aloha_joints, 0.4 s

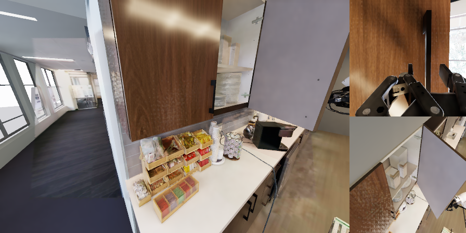R joints 33 -78 -50 -113 10 92 -59, 264 -208 757, 53 80 -30, -84 55 0, 48. Camera 156 757 856, 83 -48 -29, -50 -87 -2
[0.581, -1.364, -0.875, -1.976, 0.169, 1.609, -1.033, 0.55]

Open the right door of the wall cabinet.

[0.600, -1.350, -0.884, -1.852, 0.163, 1.507, -1.022, 1.00]
